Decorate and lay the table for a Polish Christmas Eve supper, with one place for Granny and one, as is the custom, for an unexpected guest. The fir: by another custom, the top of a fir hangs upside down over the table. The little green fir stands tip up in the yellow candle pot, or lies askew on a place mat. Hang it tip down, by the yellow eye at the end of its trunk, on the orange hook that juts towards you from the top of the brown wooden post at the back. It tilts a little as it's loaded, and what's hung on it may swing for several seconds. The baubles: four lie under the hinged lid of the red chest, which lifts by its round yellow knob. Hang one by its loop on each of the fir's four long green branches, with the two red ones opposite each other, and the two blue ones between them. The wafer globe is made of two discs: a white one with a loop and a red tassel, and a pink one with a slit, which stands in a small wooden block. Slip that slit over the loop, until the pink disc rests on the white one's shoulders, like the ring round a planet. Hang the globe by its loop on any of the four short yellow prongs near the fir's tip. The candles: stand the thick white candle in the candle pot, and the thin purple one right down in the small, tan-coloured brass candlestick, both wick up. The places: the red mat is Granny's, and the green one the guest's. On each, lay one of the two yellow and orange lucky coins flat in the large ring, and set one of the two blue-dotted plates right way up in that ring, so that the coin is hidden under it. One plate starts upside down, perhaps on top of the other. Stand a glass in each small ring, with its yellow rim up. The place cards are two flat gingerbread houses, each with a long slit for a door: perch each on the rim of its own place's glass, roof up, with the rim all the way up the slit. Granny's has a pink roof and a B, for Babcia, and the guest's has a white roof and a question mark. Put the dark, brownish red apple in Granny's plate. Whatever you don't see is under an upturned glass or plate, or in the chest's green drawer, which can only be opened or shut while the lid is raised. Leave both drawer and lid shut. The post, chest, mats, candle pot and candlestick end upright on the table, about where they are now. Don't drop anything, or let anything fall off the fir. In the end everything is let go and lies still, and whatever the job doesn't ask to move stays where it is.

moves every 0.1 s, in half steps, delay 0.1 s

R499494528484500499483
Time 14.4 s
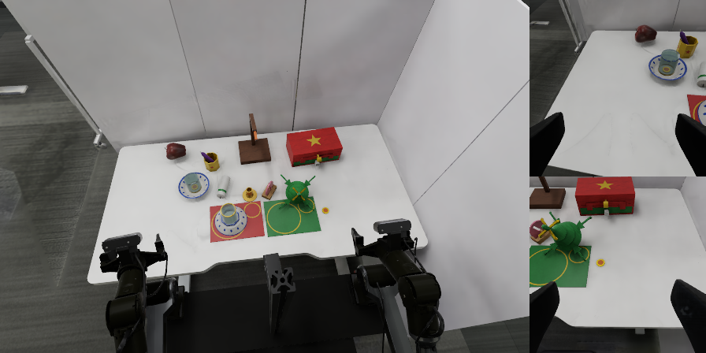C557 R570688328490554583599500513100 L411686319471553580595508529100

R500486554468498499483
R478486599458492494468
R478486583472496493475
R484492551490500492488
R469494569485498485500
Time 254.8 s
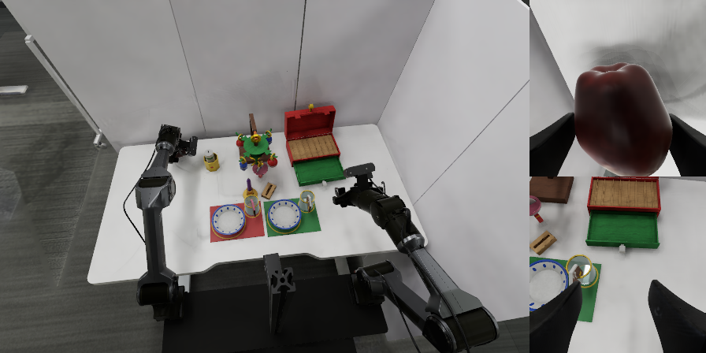C557 R558691361483570569597500524060 L399738437467587537496538408072

L498462500500500500460
L517444473494508508460
L537434444487516515460
L564440405487520517490
L585448384489522520490
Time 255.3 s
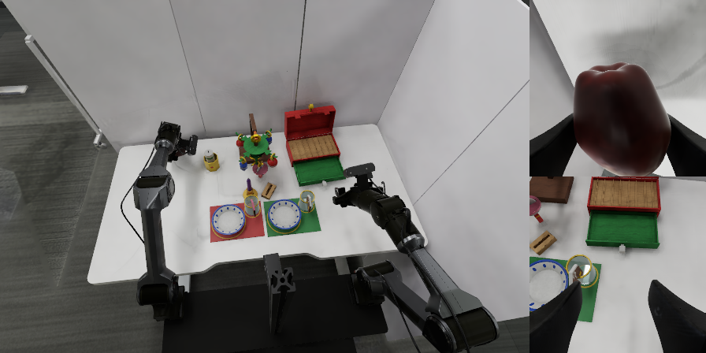C557 R558691361483570569597500524060 L403730430465587535489533406071

L598460374499516512490
L600466376508508504490
L601470380514498495490
L601474382517490489490
L605480383519484485490
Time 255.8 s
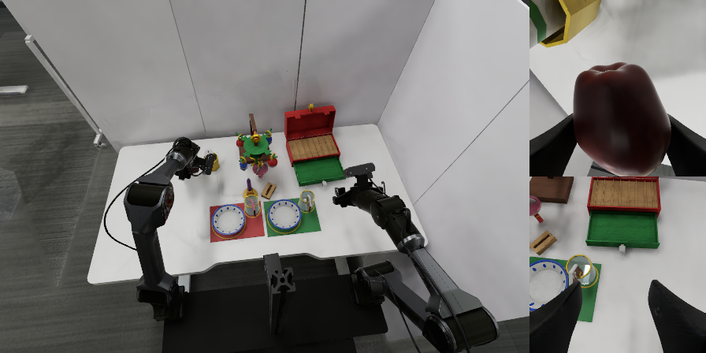C557 R558691361483570569597500524060 L424724403465586538485535407071

L607486381517480481490
L607494381513480483490
L606500379509482482490
L600506374502488490490
L594508370498492498490
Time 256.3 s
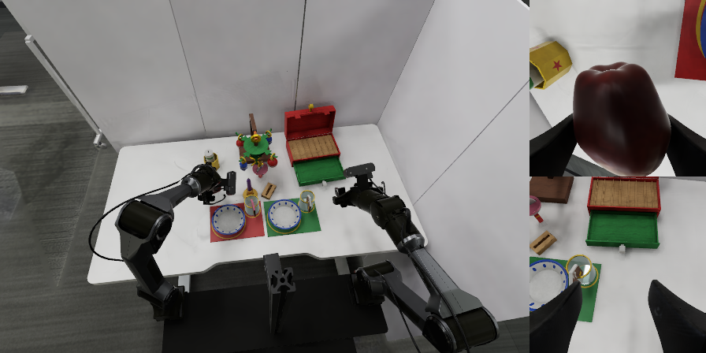C557 R558691361483570569597500524060 L448724379472587541501543410071

L576518373492502510490
L558526376489508518490
L528542417491506516490
L504554456496502510490
L491550484498500508490
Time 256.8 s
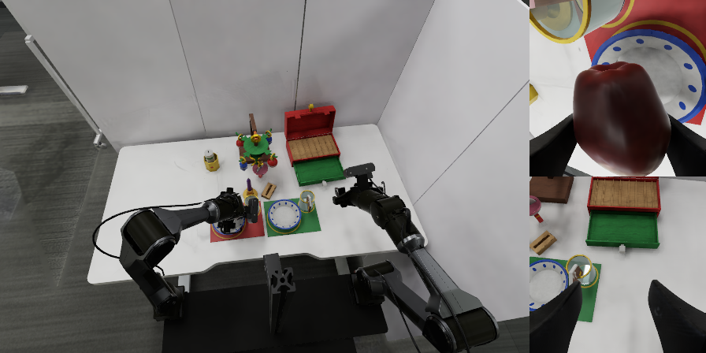C557 R558691361483570569597500524060 L461730359469587537497538408071

L490544494
L492526496
L492514496
L492506496
L492504494
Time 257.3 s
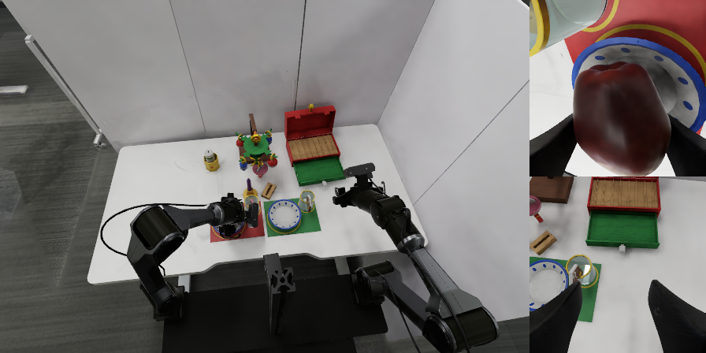C557 R558691361483570569597500524060 L461735359469587537497538408071

L490506494
L490506494
L492504496
L494502496
L496502496
L496502496
